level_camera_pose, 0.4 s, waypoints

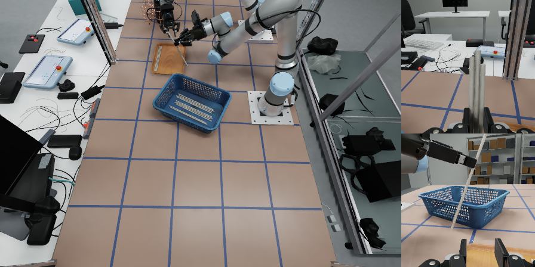R -152 866 1211, 21 14 -97, -98 5 -20, 35. L -107 774 1017, -91 38 -16, -15 4 99, 18. Camera 1024, 4 87 48, 100 -4 0
R462717553521514403402505480035 L473693504409538484485504599018

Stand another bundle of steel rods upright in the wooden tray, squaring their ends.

R464717549521514403402505480036 L471703536402505480480500598000
